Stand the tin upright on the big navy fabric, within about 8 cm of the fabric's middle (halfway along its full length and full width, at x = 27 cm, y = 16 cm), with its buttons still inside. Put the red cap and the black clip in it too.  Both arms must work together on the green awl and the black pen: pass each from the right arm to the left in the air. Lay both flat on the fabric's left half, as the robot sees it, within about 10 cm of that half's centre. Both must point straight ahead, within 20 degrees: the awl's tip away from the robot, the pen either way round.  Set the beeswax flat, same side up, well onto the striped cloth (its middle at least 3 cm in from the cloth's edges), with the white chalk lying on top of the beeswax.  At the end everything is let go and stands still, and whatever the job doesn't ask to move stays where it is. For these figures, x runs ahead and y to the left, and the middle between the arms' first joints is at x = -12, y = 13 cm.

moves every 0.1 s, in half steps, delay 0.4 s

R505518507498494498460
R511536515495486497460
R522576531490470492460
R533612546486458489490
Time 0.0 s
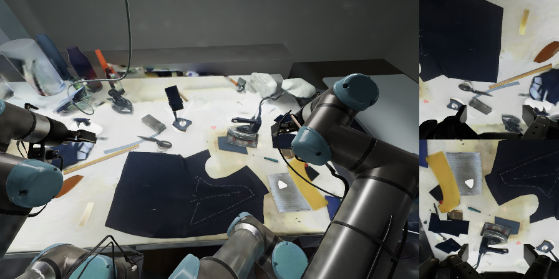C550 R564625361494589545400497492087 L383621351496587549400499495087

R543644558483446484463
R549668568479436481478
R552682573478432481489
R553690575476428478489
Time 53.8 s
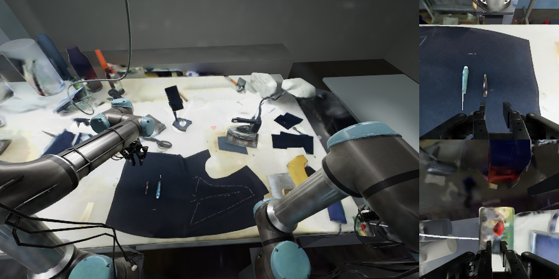C550 R671723314500600500400500509017 L403693372502593463400500494032

R500498500500500500540
R500496500500500500540
R499504494500502500540
R499512485500504500531
R499522485500504500517
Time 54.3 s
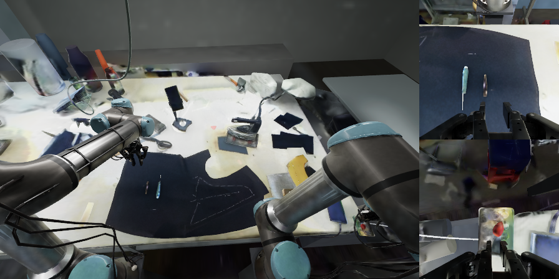C550 R671723313500600500400500509027 L403693372502593463400500494032

R499532487500504500515
R500528492500502502507
R499522496
R500512498500500500460
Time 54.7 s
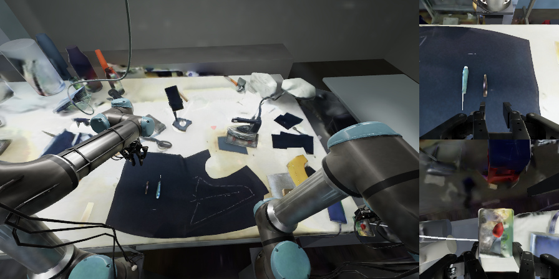C550 R671723313500600500400500509066 L403693372502593463400500494032

R500504500500500500460
R500502500500500500460
hold
R500502500500500500460
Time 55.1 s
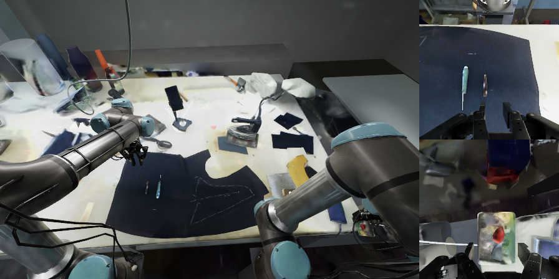C550 R671726312500600500401500510072 L403693372502593463400500494032

R498502500500500500460
R498502500500500500460
R498478500
R498454500
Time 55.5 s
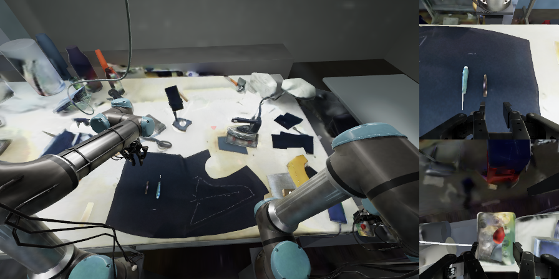C550 R671726312500600500401500510058 L403693372502593463400500494032

R470416508
R443384516
R389398529
R342424542
R305456550
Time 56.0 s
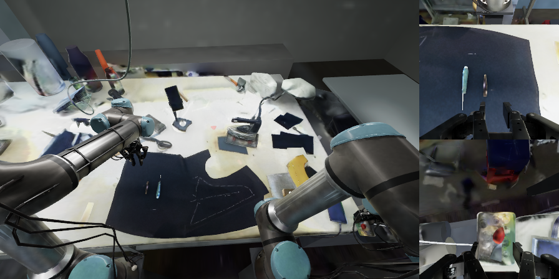C550 R670723312500600500401500510058 L403693372502593463400500494032

R283478556
R275492558
R269500557
R269502557
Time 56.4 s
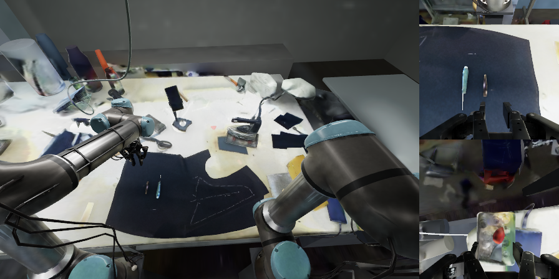C550 R659712315500600500401500510058 L403693372502593463400500494032

R267504556
R267504556
R267504556
R267504556
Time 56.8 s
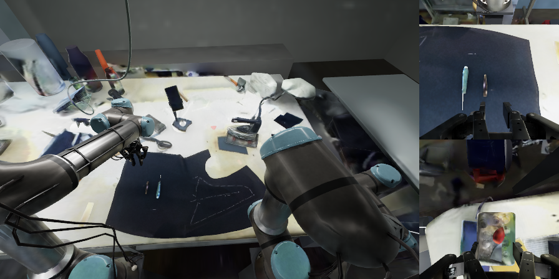C550 R629710323500600500401500510058 L403693372502593463400500494032

R267504556
R265504554
R265504554
R265504554
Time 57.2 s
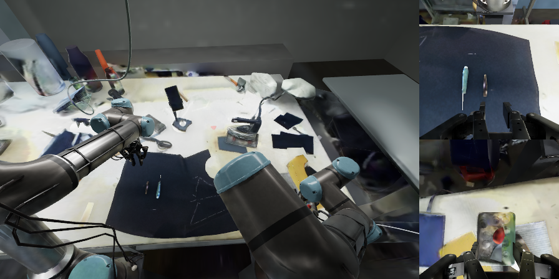C550 R605710329500600500401500510058 L403693372502593463400500494032

R265504554
R265504554
R267502556
R267502556
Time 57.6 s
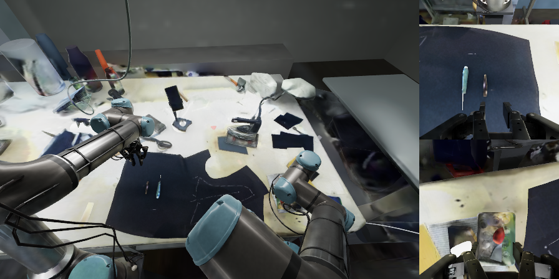C550 R574710338500600500401500510058 L403693372502593463400500494032

R267502558
R265502558
R265504558
R263504557
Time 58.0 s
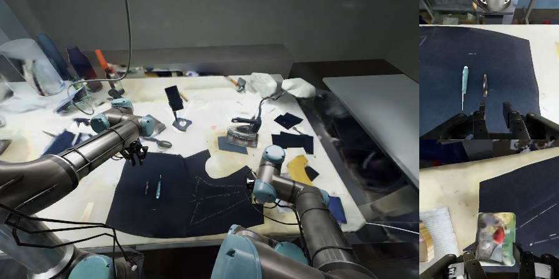C550 R546711344500600500401500510058 L403693372502593463400500494032

R263504557
R263504557
R263504557
R282524553
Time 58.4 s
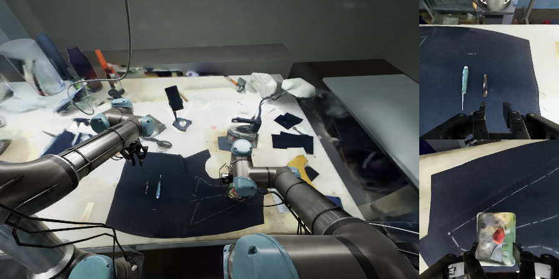C550 R518711352500600500401500510058 L403693372502593463400500494032

R304544546
R354570534
R396588525
R438582513
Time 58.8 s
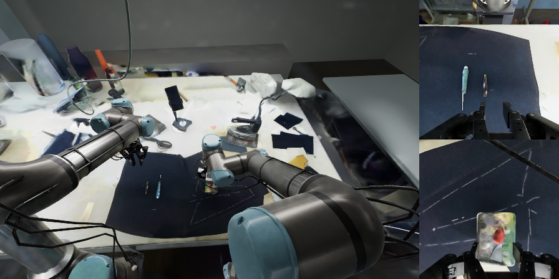C550 R490711359500600500401500510058 L403693372502593463400500494032

R466570507
R483548504
R491530502
R496516501
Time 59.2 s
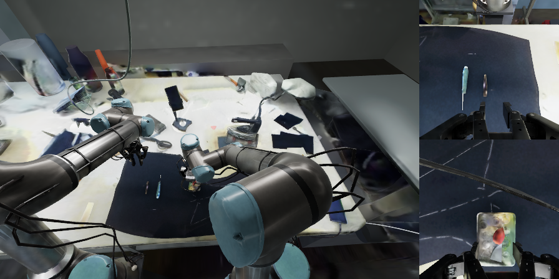C550 R473719363500600500401500510058 L403693372502593463400500494032

R498510500
R500506500
R500504500
hold
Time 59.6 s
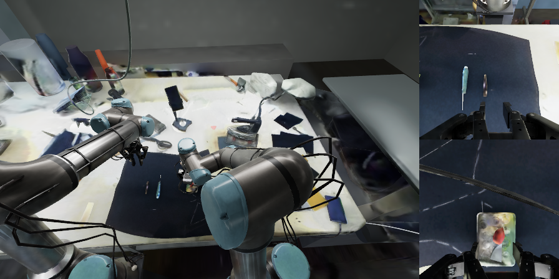C550 R471724364500600500401500510058 L403693372502593463400500494032

hold
hold
hold
hold
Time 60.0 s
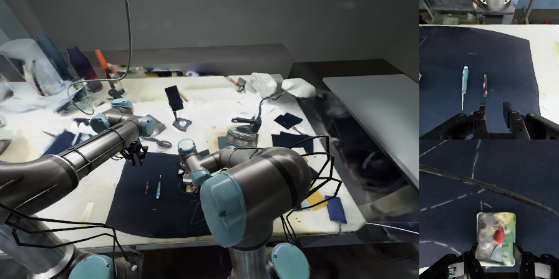C550 R471725364500600500401500510058 L403693372502593463400500494032

R500498500500500500524
R500498500500500500524
R500498500500500500524
R500498500500500500524
R500480500500500500519
R500462500
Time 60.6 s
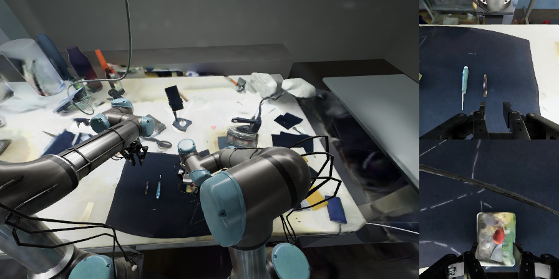C550 R471725364500600500401500510058 L403693372502593463400500494032

R500424500
R500392502
R500366502
R500350500
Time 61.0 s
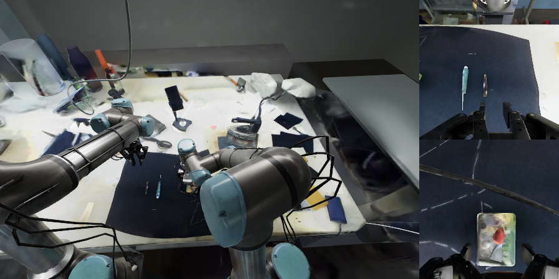C550 R471724363500600500401500510082 L403693372502593463400500494032

R500364500
R500382500
R500418500
R500448500
